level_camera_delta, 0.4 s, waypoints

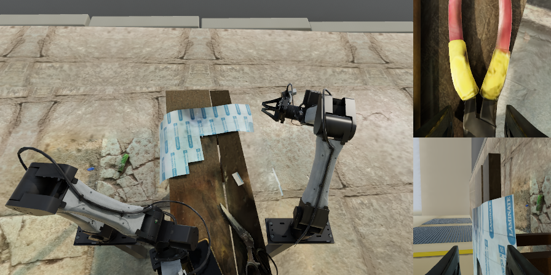R 246 839 676, -93 12 35, 13 99 2, 38. L -93 855 69, 18 89 -42, -92 -1 -40, 42. Camera 873, 0 85 53, 100 0 0

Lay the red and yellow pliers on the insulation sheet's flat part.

R500500500500500500501 L499502501500500500468
